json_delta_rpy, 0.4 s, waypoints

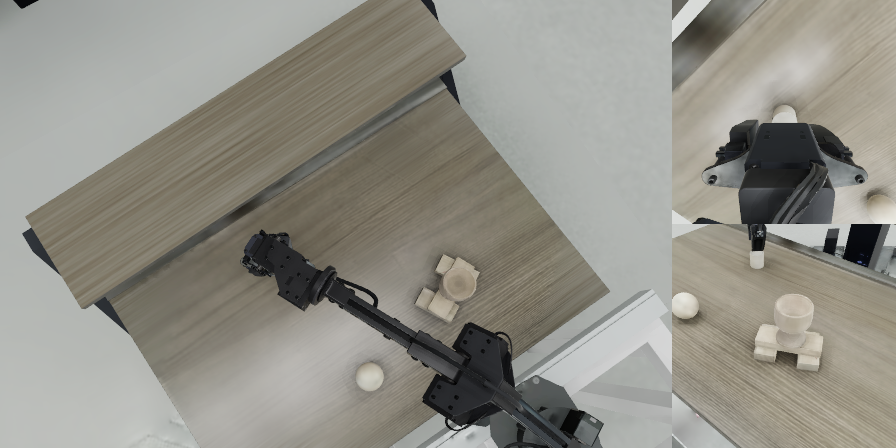R 411 198 58, 0 0 -100, -62 -79 0, 52. Camera 284 185 934, 16 -10 -98, -53 -85 0

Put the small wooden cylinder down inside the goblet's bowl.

{"arm": {"position": {"x": -0.2, "y": -1.9, "z": -27.7}, "rotation": {"roll": -0.8, "pitch": 0.2, "yaw": -0.2}, "grip": 0.90}}
